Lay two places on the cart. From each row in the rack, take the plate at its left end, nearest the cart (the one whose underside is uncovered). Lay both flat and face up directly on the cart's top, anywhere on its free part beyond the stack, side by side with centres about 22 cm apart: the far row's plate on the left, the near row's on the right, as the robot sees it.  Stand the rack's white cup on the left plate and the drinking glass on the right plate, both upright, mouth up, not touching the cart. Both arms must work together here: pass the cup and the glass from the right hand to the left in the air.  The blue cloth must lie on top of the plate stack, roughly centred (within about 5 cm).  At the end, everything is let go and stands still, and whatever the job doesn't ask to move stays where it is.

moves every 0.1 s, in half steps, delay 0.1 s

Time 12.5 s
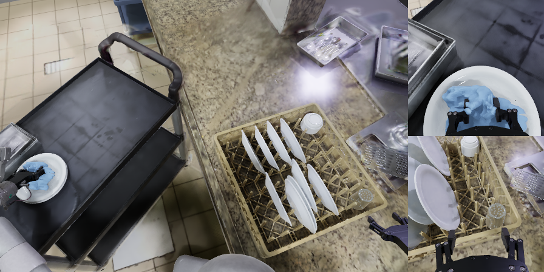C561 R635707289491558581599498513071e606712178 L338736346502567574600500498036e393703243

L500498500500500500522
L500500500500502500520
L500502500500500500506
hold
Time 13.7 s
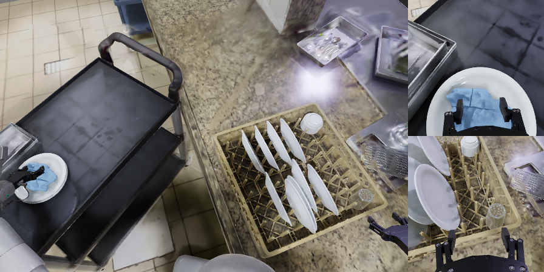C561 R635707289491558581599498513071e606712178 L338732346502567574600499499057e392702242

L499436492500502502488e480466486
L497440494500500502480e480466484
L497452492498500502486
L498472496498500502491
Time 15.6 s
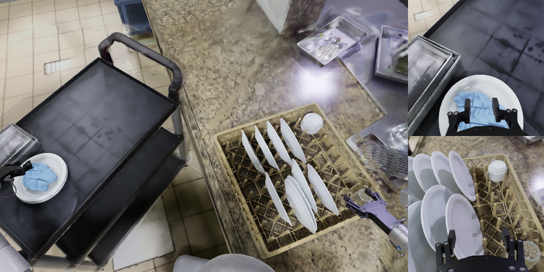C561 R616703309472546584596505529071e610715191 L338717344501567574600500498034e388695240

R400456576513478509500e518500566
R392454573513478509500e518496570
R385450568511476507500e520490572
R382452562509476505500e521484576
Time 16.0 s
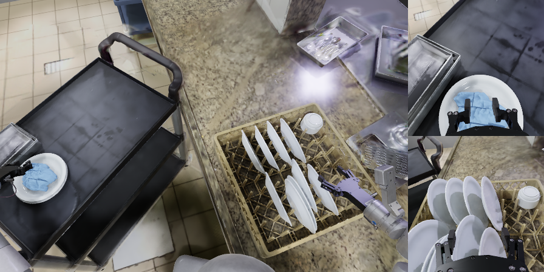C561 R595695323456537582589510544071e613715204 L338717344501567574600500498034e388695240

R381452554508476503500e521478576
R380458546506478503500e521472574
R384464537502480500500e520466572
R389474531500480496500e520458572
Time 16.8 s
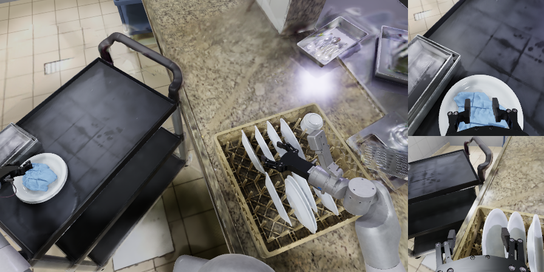C561 R550687338435537566574511566071e621702230 L338717344501567574600500498034e388695240

R445516508490494483500e515438545
R460520507492498481500e513438541
R474526505492500481500e512438533
R489532505490502481500e511438527
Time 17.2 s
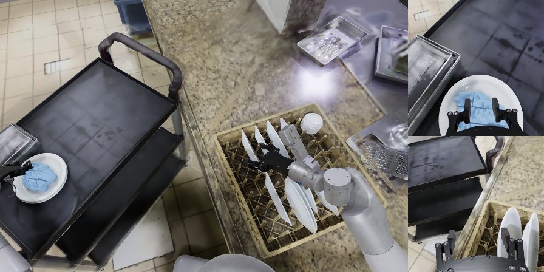C561 R538692338437549560572509568071e623690239 L338717344501567574600500498034e388695240

R501532508490506481500e509440523
R511530509492508481500e508442517
R519530508492508481500e506446513
R527528507492510481500e505452509
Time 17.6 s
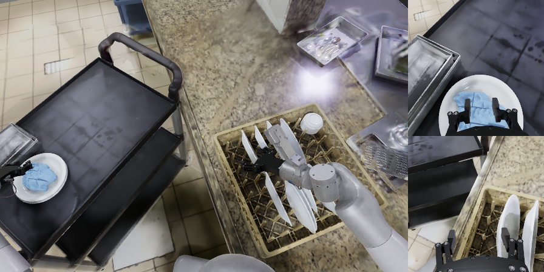C561 R538700339446562557576505565071e625679243 L338717344501567574600500498034e388695240

R531524507494510483500e505456506
R533520504494508487500e504462502
R531516505495508489500e504468500
R527512505497508490500e502474500
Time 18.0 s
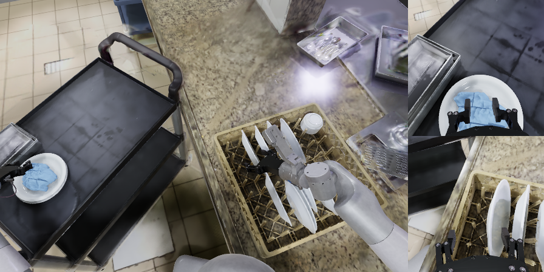C561 R544706340457570556580501560071e626671244 L338717344501567574600500498034e388695240

R521508504499506492500e502480500
R515502504500504496500e502488500
R506498501e500494500
hold
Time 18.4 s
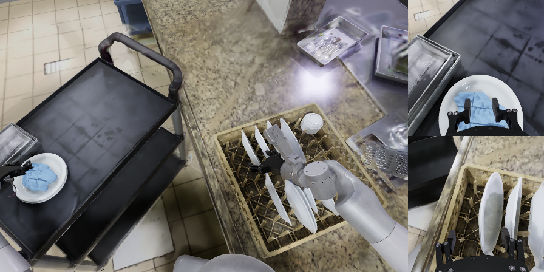C561 R547708340462573557582498557071e626668244 L338717344501567574600500498034e388695240

hold
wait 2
R502504500500500500494
R504508500500500500494
R507518495500500498480
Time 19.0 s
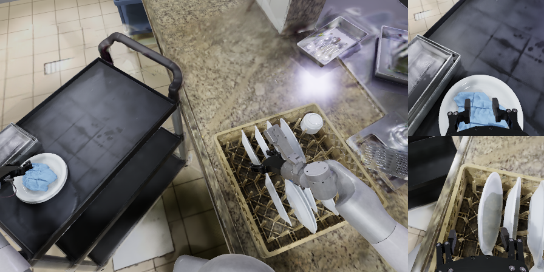C561 R547708340462573557582498557068e626668244 L338717344501567574600500498034e388695240

R509526493500500498483
R507532493500500498475e505492489
R507532495498500498484e503490494
R506516497500500498490
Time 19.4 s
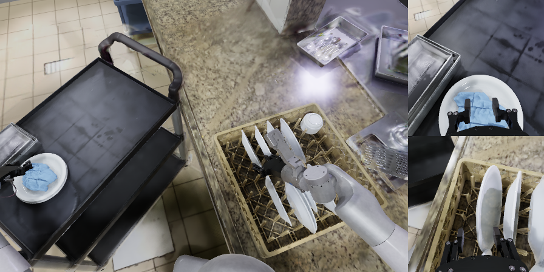C561 R549713339463573557582497557042e627668242 L338717344501567574600500498034e388695240

R501510506
R495516511
R493520511
R491518509
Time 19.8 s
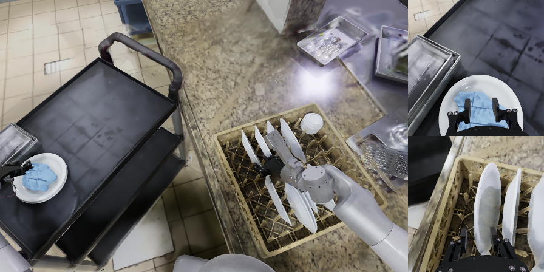C561 R549715341464573558582496557036e627668243 L338717344501567574600500498034e388695240

R495512507
R494512505
R495512507
R493514507
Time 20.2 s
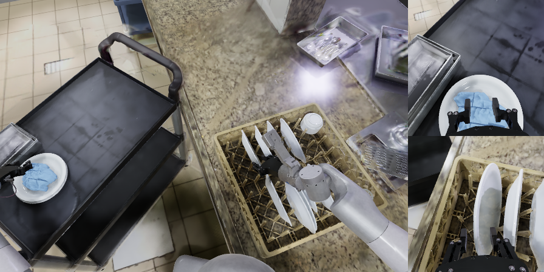C561 R548717342464573558582496557036e626668244 L338717344501567574600500498034e388695240

R493514507
R494512505e497494508
R494510505e497492506
R497506506
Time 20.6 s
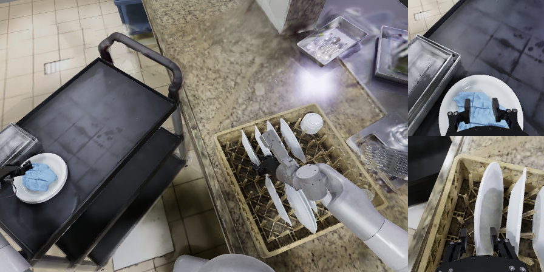C561 R548720343464573557582496557036e625668246 L338717344501567574600500498034e388695240

R495504507
R495506507
R495508507
R494510505
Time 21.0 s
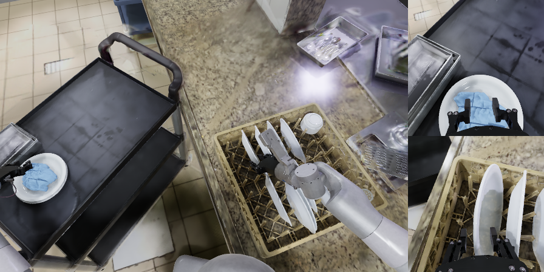C561 R547720345464573558582496557036e624668247 L338717344501567574600500498034e388695240

R494512505
R496510504
R496510504
R494510505
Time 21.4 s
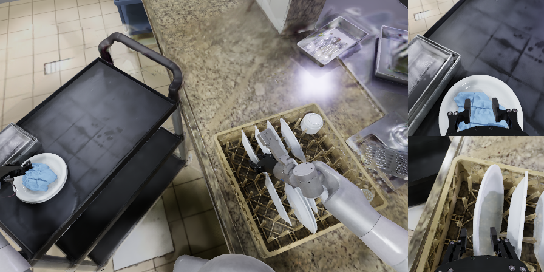C561 R547722346464573558582496557036e624668248 L338717344501567574600500498034e388695240

R494508503
R496506500
R500504500
R500504500500500500464
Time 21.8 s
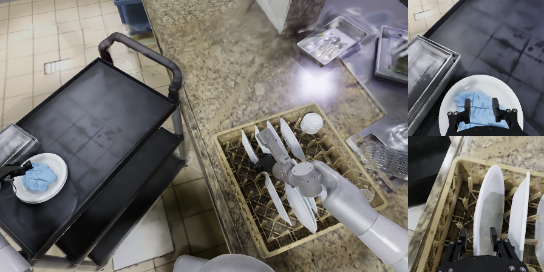C561 R546723346464573558582496557036e623669249 L338717344501567574600500498034e388695240

R500502498500500500464
R500502498500500500476
R502500500500500500494
R502500502500500500494
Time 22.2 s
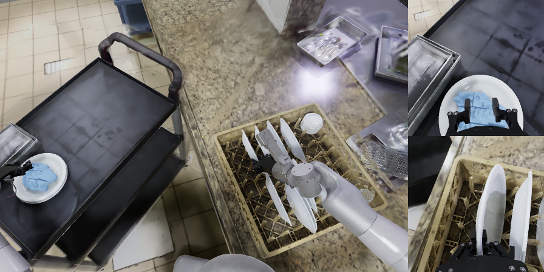C561 R545723346463573557582497557007e623669249 L338717344501567574600500498034e388695240

R502500502500500500494
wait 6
R500492502
R498486502
R494476501
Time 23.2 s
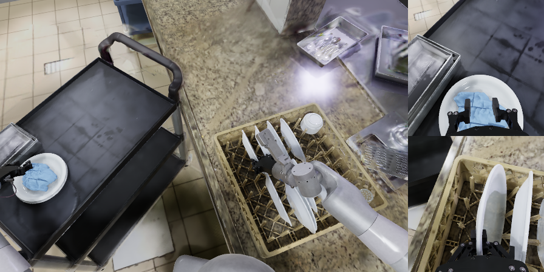C561 R545723346463574557582497557007e623669249 L338717344501567574600500498034e388695240

R488466503
R484458504
R486466504
R482466502
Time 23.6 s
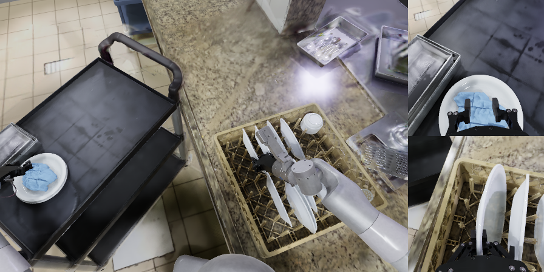C561 R545719346464574556582497557007e623668250 L338717344501567574600500498034e388695240

R480464500
R478458501
R478462499
R475464497
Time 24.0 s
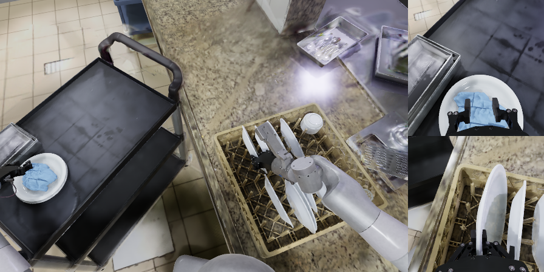C561 R544715346465574557583496556007e622666251 L338717344501567574600500498034e388695240

R471462497e493474509
R470460497e493472511
R476464499
R475468495
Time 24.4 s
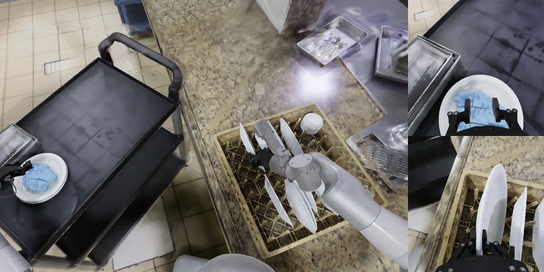C561 R541710346464574557583497556007e621662252 L338717344501567574600500498034e388695240

R471468493
R467464494
R469468493
R469468493e491472509
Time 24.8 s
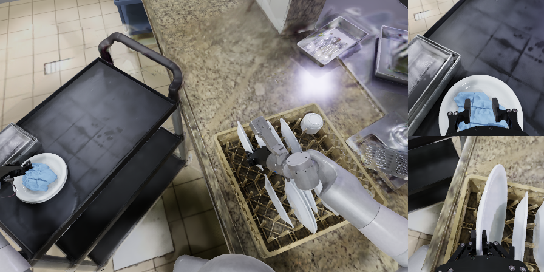C561 R538705346464574557583497556007e620660254 L338717344501567574600500498034e388695240

R469468491e491468509
R473468495
R479478496
R485488496
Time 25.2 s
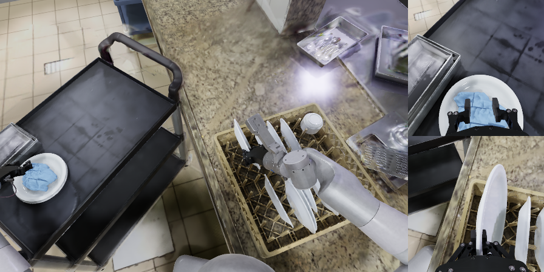C561 R534701345464574557583496556007e618657255 L338717344501567574600500498034e388695240

R489492495
R489492495
R489492495
R489492495
R492492497
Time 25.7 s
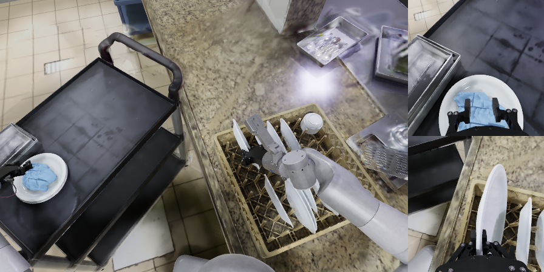C561 R534701345464574557582496557007e618656255 L338717344501567574600500498034e388695240

R494494499
R496496500
hold
hold
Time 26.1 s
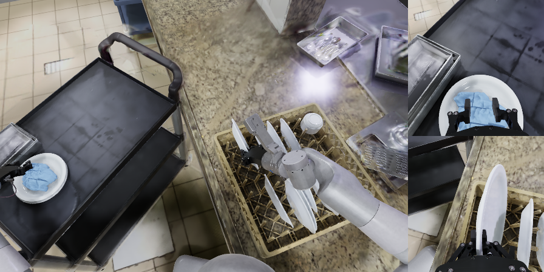C561 R533700344463574557582497557007e618656255 L338717344501567574600500498034e388695240

hold
R496496502504500498494e498496502
R489488511511496493494e493486507
R478478519522490483494e485472512
R464466522532484476494e478456517
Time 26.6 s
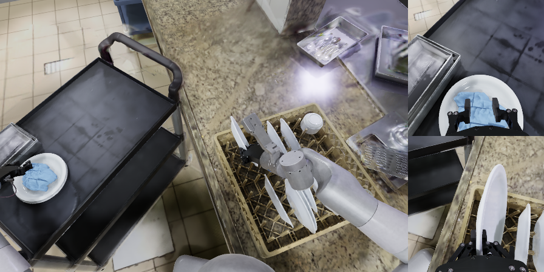C561 R531698346465571561581490558007e617654256 L338717344501567574600500498034e388695240

R450454524541478471494e470444518
R440444521548472466494e463432514
R429438514552468462494e457424511
R422438503554462458494e450418506
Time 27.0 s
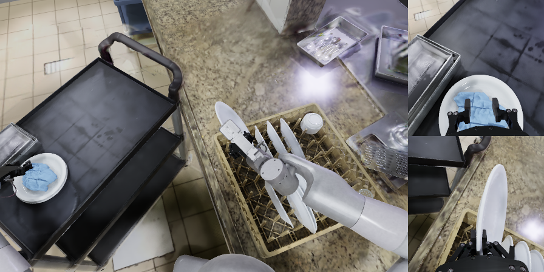C561 R521688351467557575565456562007e611643259 L338717344501567574600500498034e388695240

R418442491553458456494e447414498
R423454479551458454494e447416490
R432466472547458454494e446420484
R442484466539460455494e447428480
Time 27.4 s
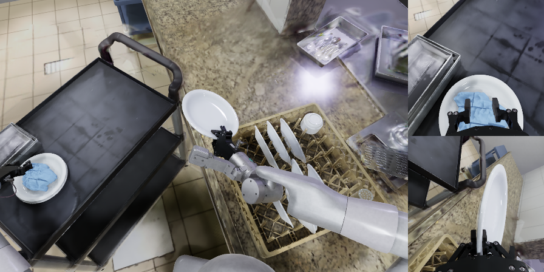C561 R505678349457538582528419552007e601627259 L338717344501567574600500498034e388695240

R458494467533466458494e451436477
R471502471526472463494e459448476
R486506480519480470494e470462481
R497504490512488483494e483478488
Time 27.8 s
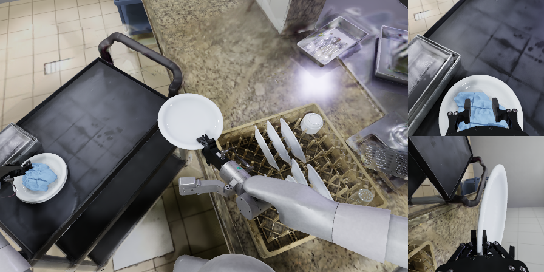C561 R495677342447534578492407536007e592616255 L338717344501567574600500498034e388695240

R502502498505496493494e493490495
R504500504
R507498505
R507498505
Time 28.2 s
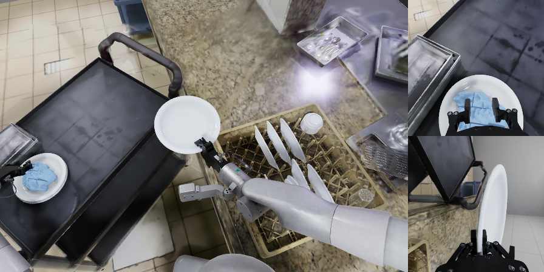C561 R494678340446535576486406533007e590614254 L338717344501567574600500498034e388695240

R507498505
R507500505
R504500504
hold
hold
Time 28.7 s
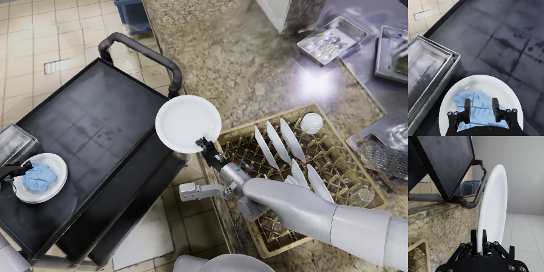C561 R495678341446534577486406532007e590614254 L338717344501567574600500498034e388695240

hold
L504496504502504502500e500500500
L516484516505510507500e500500502
L536468534510520515500e501502506
L560448551517530522500e501502508
L581434561522540530500e501502510
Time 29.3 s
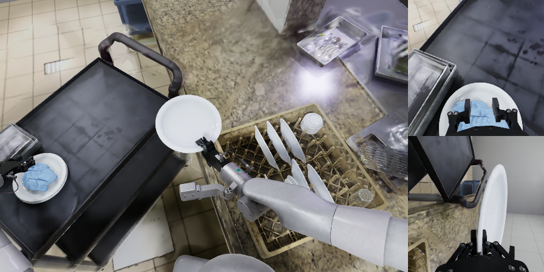C561 R495677341446534577486406532007e590614254 L343713349504563577599509488034e389696241

L602422567526548535500e502502514
L626414564529554539500e502500516
L649408557533558543500e502500516
L668406545535564546500e502500516
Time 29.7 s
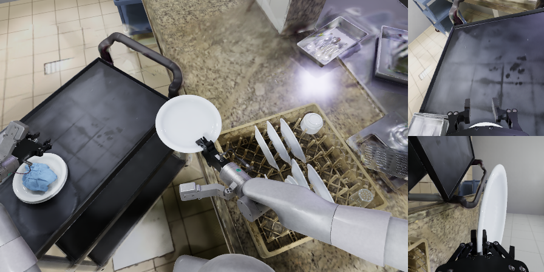C561 R495677341446534577486406532007e590614254 L365697362517550585583538460034e389696243

L682410527537566546500e502500520
L692416508539568546500e502500520
L696428488539568546500e502500520
L692438470539568546500e502498518
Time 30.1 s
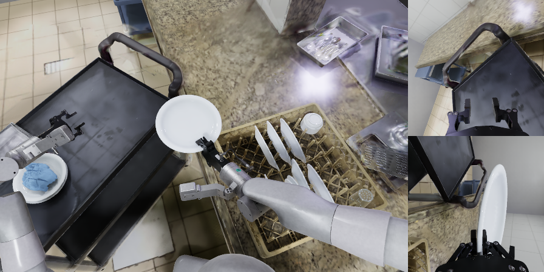C561 R495677341446534577486406532007e590614254 L402679366543537582540574446034e389696247

L684450453539566544500e502498518
L670462438539562540500e502498516
L651474430536558536500e504498514
L629486429532552533500e502498514
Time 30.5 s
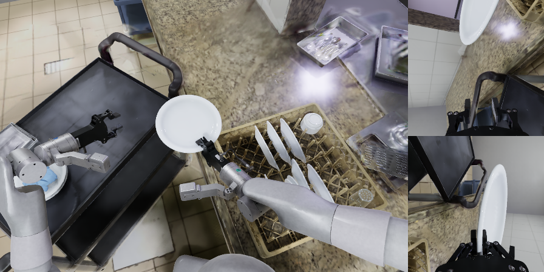C561 R495677341446534577486406532007e590614254 L439670356567533566492592462034e390695250

L607492431527544527500e501498512
L584496440523536522500e501498510
L557500455518528516500e501498508
L533502474509516509500e500498504
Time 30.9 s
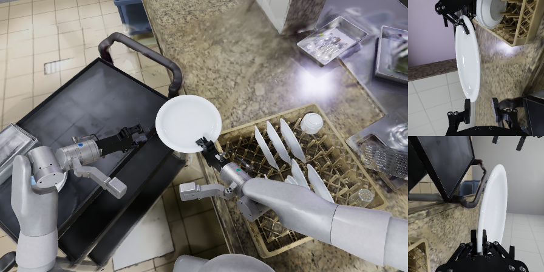C561 R495677341446534577486406532007e590614254 L459669343579535551467593486034e390695252

L513500488502506504500e500500502
L504500496
hold
hold
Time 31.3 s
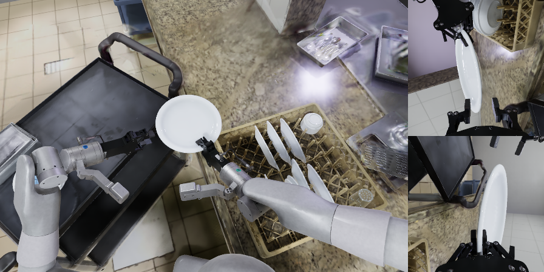C561 R495677341446534577486406532007e590614254 L461669341580536548464593490034e390695253

hold
L510502503
L521506506
L532510512502500498500
L534512516e485470494
L523510509e483468492
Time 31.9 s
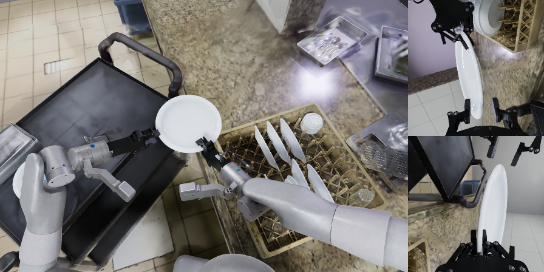C561 R495677341446534577486406532007e590614254 L466670343580535548465593491034e390694253

L515516508
L519512512
L519508510
L515506508
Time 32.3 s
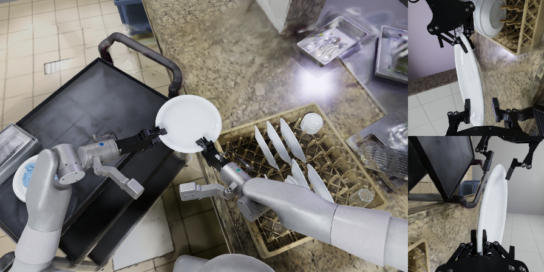C561 R495677341446534577486406532007e590614254 L470672345580535548465593491034e388690253

L513504507
L511504507
L511502507
L511502507
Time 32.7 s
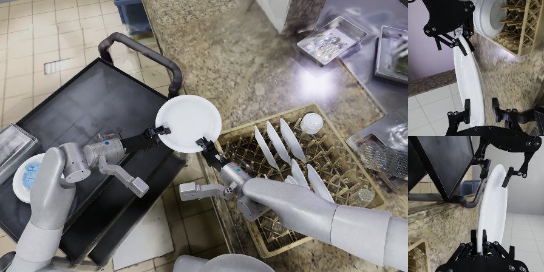C561 R495677341446534577486406532007e590614254 L473674346580535548465593491034e388688254

L509502507
L503502506
hold
L498498502500500500466
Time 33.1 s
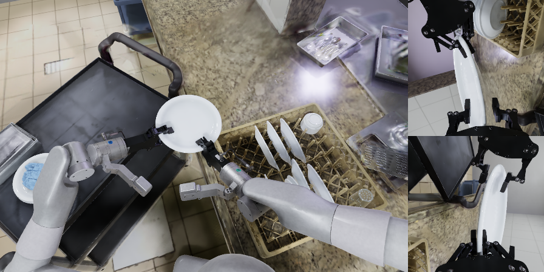C561 R495677341446534577486406532007e590614254 L474674347580536548464593491034e388687255

L498498502500500500466
L498498502500500500478
L500496500502500500493
L500496500502500500493
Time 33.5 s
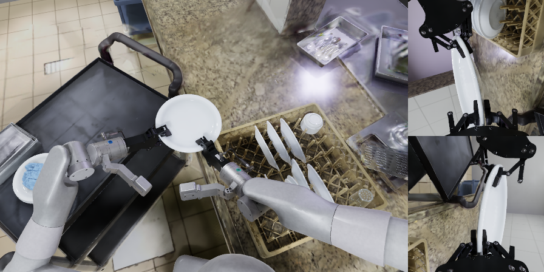C561 R495677341446534577486406532007e590614254 L474675347580536547464593490008e388687255

L500496500500500500493
hold
hold
hold
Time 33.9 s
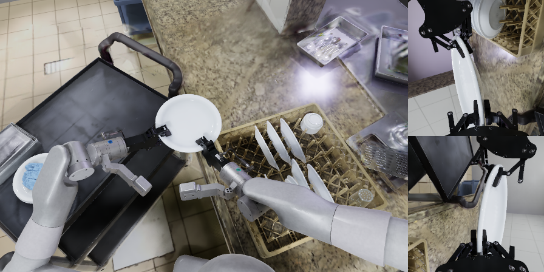C561 R495677341446534577486406532007e590614254 L474674347580536547464593491008e388687255

hold
R500502500500500500528
R500502500500500500528
R500502500500500500523
R500502500500500500507
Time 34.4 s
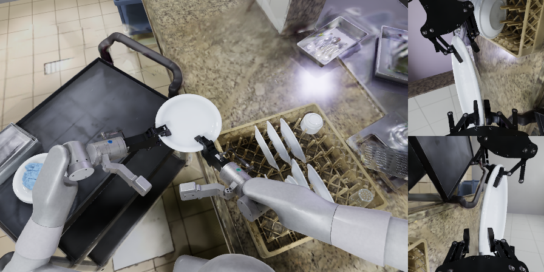C561 R495677341446534577486406532031e590614254 L474674347580536547464593490008e388687255

hold
hold
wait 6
L493504511
L484506522
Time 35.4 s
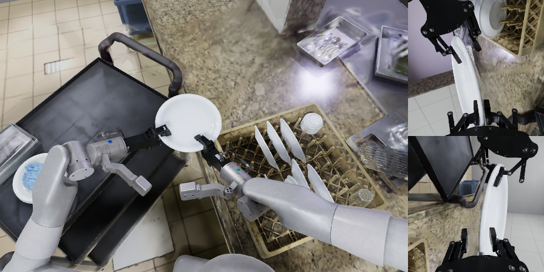C561 R495677341446534577487406532034e590614254 L474674347580536548464593491008e388686255

L468512538500498500493
L457514549500496498493
L468512538
L463516526498488498493
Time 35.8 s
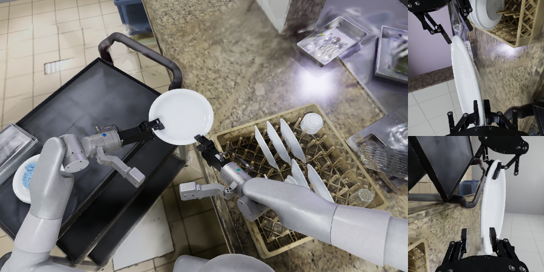C561 R495677341446534577487406532034e590614254 L468677355579536549464593490008e388686257

L450524524496480498493
L448528522494480501493
L448530518494478499493
L440532519496474498493
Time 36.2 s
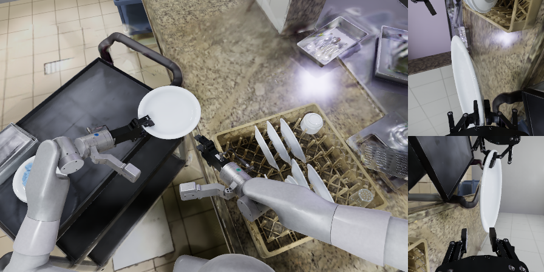C561 R495677341446534577487406532034e590614254 L458680360573537558466593484008e388688254

L443534515496476498493
L443532515494476499493
L440532517494474499493
L443532515494476499493
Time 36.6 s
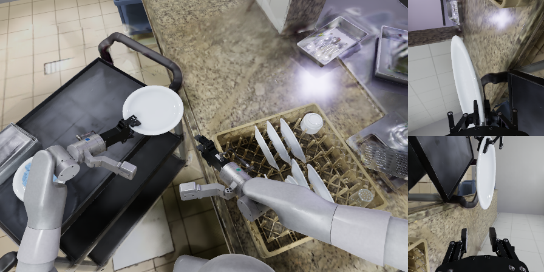C561 R495677341446534577487406532034e590614254 L445686364561538569470592475008e389694250

L443532515494476499493
L439532515494474499493
L443532515496476498493
L443532515496476498493
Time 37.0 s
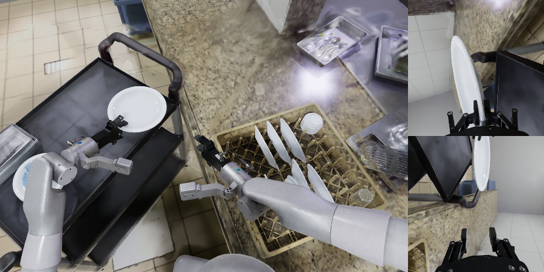C561 R495677341446534577487406532034e590614254 L432692368547541578476591467008e391699246

L440532517496474498493
L442530517494474499493
L443530515494476499493
L440532517494474499493
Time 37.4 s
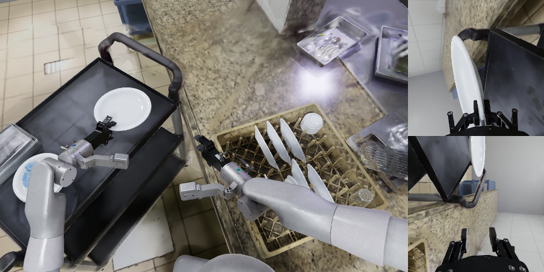C561 R495677341446534577487406532035e590614254 L420698372533543584483590460008e392701245

L442532517496476498493
L444532517496476500493
L440534517494474499493
L443532515494476499493
